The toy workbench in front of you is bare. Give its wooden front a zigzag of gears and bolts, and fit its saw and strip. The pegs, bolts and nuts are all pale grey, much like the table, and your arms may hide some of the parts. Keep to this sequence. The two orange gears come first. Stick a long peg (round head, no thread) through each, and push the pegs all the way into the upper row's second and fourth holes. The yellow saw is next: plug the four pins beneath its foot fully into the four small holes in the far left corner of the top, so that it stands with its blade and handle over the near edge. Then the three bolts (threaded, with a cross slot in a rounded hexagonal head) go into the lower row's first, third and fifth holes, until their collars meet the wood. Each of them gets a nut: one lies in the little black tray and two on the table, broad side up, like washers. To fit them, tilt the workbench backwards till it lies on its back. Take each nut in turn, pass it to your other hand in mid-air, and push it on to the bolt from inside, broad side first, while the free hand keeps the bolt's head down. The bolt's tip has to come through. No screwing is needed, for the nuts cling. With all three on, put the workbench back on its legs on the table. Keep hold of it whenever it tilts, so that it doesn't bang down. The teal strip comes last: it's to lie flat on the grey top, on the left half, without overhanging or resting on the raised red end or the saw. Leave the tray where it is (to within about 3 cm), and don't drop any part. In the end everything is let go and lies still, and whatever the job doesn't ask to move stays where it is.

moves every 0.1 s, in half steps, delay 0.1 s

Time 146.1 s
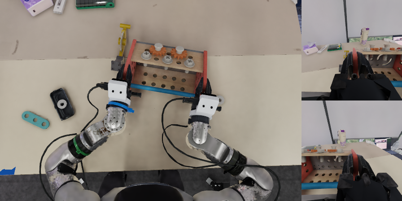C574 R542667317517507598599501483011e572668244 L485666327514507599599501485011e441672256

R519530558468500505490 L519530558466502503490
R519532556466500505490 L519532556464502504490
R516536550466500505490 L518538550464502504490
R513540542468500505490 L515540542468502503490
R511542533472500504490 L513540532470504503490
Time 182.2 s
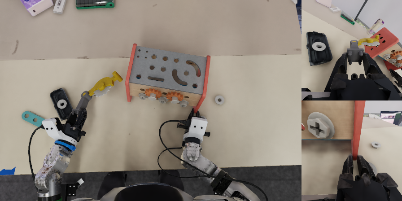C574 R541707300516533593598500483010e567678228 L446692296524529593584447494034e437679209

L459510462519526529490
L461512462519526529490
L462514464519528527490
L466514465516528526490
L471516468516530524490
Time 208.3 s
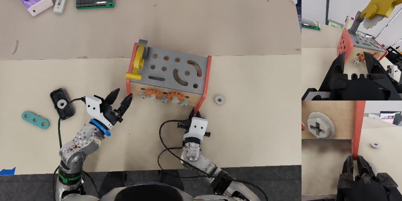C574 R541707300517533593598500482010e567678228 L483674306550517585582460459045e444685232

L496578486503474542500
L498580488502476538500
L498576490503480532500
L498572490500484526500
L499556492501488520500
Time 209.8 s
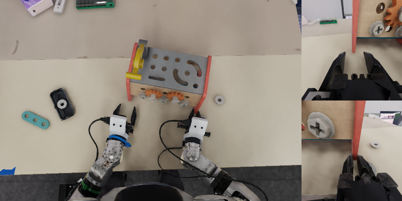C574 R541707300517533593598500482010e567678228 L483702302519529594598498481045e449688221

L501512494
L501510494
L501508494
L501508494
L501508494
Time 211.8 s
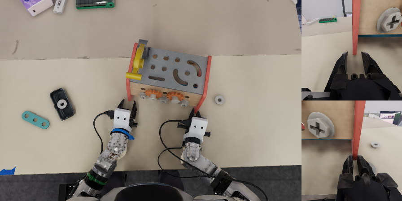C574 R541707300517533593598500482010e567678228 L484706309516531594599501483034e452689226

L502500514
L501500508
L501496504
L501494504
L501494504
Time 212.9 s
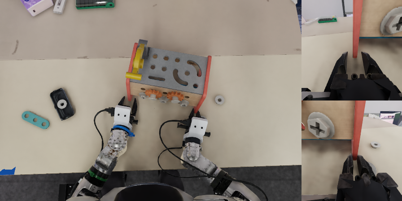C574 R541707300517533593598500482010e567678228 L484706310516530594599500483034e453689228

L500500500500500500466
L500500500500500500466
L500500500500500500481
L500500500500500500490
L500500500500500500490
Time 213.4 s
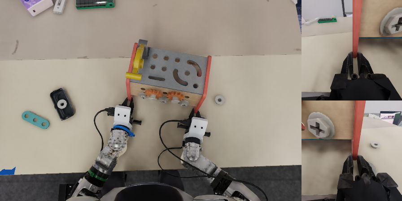C574 R541707300517533593598500482010e568678228 L484706310516530594599500483011e453689228

L500500500500500500490
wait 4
R500494500 L500496498496500501490
R498490500 L498490498494500501490
R494476501496498503490 L495476495490498502490
R492462503492498503490 L493464495490498500490
R488450504490496504490 L489450494490496500490
R485442506492496503490 L487440494494496499490
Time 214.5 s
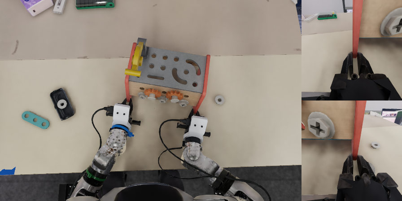C574 R540705299515540590599499484011e569676230 L483704309514540590599500484011e453689229

R485434508499496504490 L485432494500494500490
R488428512505496503490 L486428498506494497490
R490424514515498504490 L488424500514492496490
R488426516521498503490 L488424500519492495490
R488428514527498502490 L488428500525492494490
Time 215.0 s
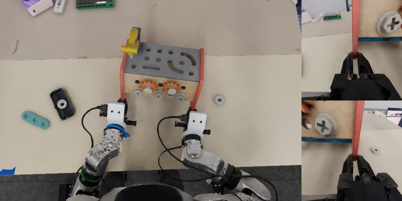C574 R536695299510543590599499490011e572673234 L478694306509543590599502489011e453689231

R488426516533496501490 L488428500531494493490
R490426516536496500490 L489430498535494492490
R488426514536496500490 L488428498538494494490
R488430512536496500490 L488432498538494494490
R488432512537496502490 L488434498536494494490
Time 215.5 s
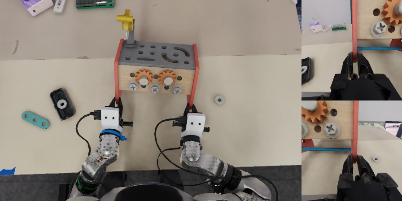C574 R533686300506527596600498494011e572673234 L475684305505526596600501494011e451689227

R486432512539496502490 L487436496536494496490
R485434510539496504490 L487438494536494496490
R485438510537496504490 L487442492534494497490
R487440510535496504490 L487446492534494497490
R489446508527496504490 L489450494528496498490
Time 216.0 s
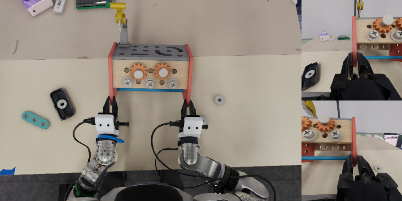C574 R530678301502509600600498498011e571674234 L472677303500509600600500500011e448688222

R489450508523496504490 L491454493522496498490e483494497
R493456507519498505490 L493462497516498499490e484494503
R495460505517498505490 L495466497514498498490
R499464504515500506490 L500472498512500496490
R501466504513500504490 L500472498512502498490
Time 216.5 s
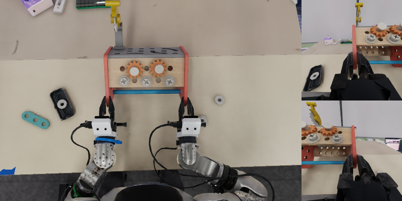C574 R528676302499504600600498501011e570674235 L470674302498503600600501502011e446687221

R501468504513500504490 L502474500512502498490
R501468504513502504490 L502476500512502496490
R503470504513502504490 L502478500510502496490
R503474504511502504490 L502480500510502498490
R502480502507500505490 L504486499506502499490
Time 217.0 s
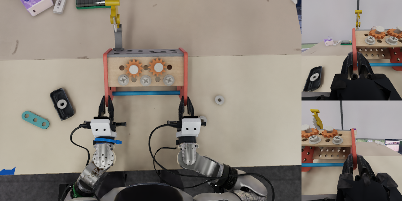C574 R528674302499501600600498501011e570674235 L470672302497500600600500503011e446687221

R502484502507500505490 L502488500
R502490502 L504494499
R502496502
hold
L502504500
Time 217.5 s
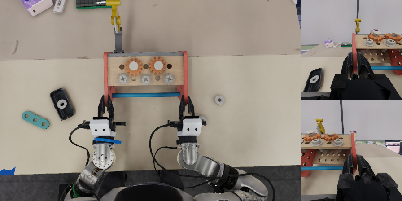C574 R528672302498498600600500502010e570674235 L470670302498497600600499502011e446687221

hold
hold
hold
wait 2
R501502504496500501490 L501504504496500501490
R501502508494498501490 L499504508494498499490
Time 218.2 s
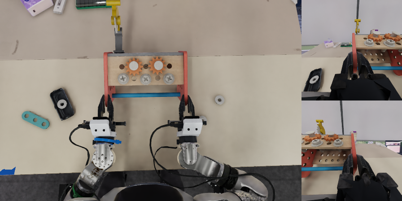C574 R528672303498498600600500502010e570674236 L470670302498497600600499502011e446687223

R499502518488498500490 L499504518488498500490
R498502525482498499490 L498504525482498499490
R497502533476500500490 L497504533476500500490
R498504537472500500490 L498506537471500499490
R498504541469500499490 L498508541469500499490
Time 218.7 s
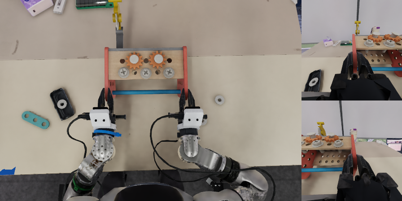C574 R528670308498506600600501502011e570672241 L470668308497506600600500503011e449687231

R498508541467498499490 L496512541467500499490e522484584
R498508541467498499490 L498512541467500499490e519476582
R500510540467498499490 L500514540467500497490
R501512542467500497490 L500516540467500499490
R501514542467500499490 L501516542467502499490
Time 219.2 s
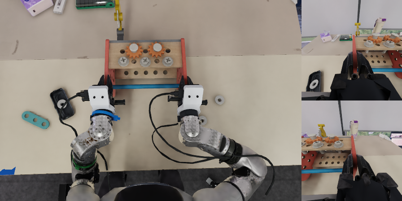C574 R527669318498527596600501502011e568666253 L469667318497526596600499504011e454683250

R500514526478500500490 L500516526476502500490
R502516522478498500490 L502518524478502500490e491474530
R502514522480498499490 L502516522480502499490e482474527
R502516526477500498490 L506518525478502500490
R503514516484500499490 L505516515484502501490
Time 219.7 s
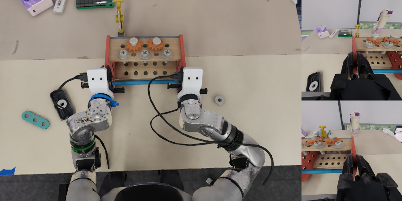C574 R527669324498538592600502502011e566662259 L469668324497538593600498504010e455678258

R502514512486500498490 L506516511484502501491
R502514512486500498490 L506516511484504503491e482480513
R502514514483500497490 L504516514484504503491e476476514
R502514514486498498490 L508516513484504503491
R502514512486498498490e486502512 L506516511486502500491
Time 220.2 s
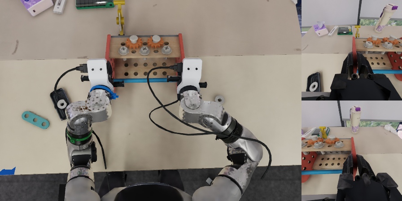C574 R527670327498545589600502502011e564660262 L469668328497544590600498504010e453673262

R502514510486498498490e483506511 L506516509486502500491
R503516506487500496490 L505518503488504502491e487486506
R502516500491498495490 L506518499488504502491e486490502
R501516496491498497490 L506520497490504502491
R501516496493498497490 L506520497490504502491
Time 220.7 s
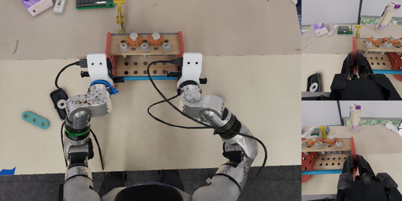C574 R527669329498548588600503501011e562660264 L468668330497547588600498505010e451670264

R503516495491498497490 L506518497492504501491
R503516495491498495490 L505518495490504502491
R501516496493498495490 L505516495492504501491
R501514496493498497490 L505516495492504501491
R502512498 L506516497494504501491
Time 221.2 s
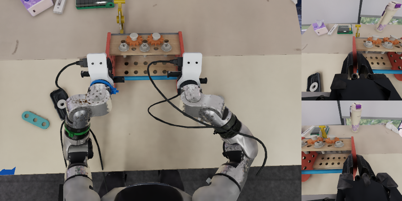C574 R527669329498548588600502502011e562660264 L468668330497547588600498505010e451670264

R502512498 L506516497492504501491
R502512498 L504514497494504501491
R502510498 L503512495
R502512498 L503512495
R502512498 L504512497
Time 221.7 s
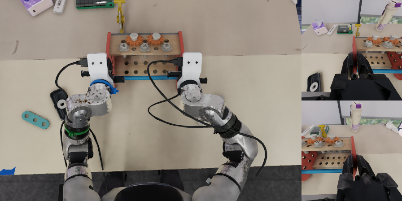C574 R527670329498549587600502502010e562660264 L469668330497548588600498504010e451670264

R502510498 L504512497
R502510498 L504512497
R502512498 L504512497
R502512498 L504512497
R501510496 L504512497
R502510498 L504512497
R502510498 L503512493496502503514
R502512498 L503510491496502503513
R501510496 L499508492498500502509
R501510496 L489486498506496501500
R501510496 L490484500506496501500e484494499
R502510498 L490482502506494501500e484492501
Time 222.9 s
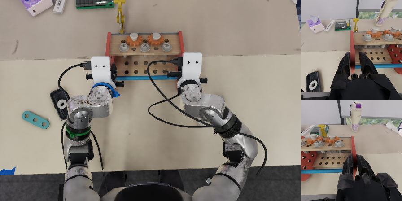C574 R527670329498549587600502502011e562660264 L470672327500552586600500500022e451671263

R502510498 L490484504506494501500
R502510498 L490484504506494499500
R502508498 L490484504506494499500
R502508498 L490484504506496499500
R502510498 L488484504506494499500
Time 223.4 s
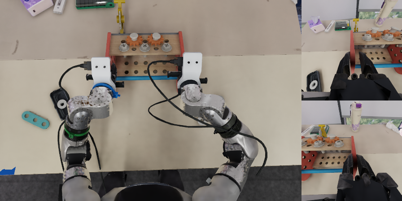C574 R527670329497549587600502502010e562660264 L470672327499551586600500501022e449671263

R500508498 L490488504
R500508498 L492492503
R502508498 L496496503
R502508498 L498498500
R502508498 L498498500
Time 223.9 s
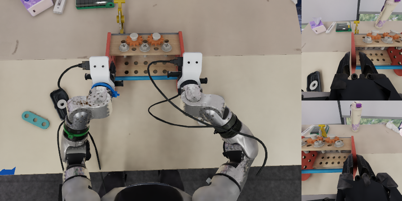C574 R527670329497549587600502502010e562660264 L470670328499550587600499502022e449670263

R500508498
R500508498
R502508498
R500504500 L498498500509500503478
R500498500500500498490 L498498500518500501478
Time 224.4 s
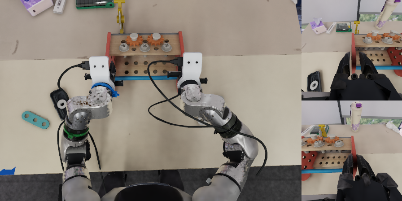C574 R527670329497549587600502502010e562660264 L469670328497548588600500503011e449671262

R500496500 L502494500516502501490
R500492500 L502492502508502501490
R501494492 L503496491502502500490
R504496485e499514494 L503500483
R508496472502498498490e506520485 L509498468502500500490
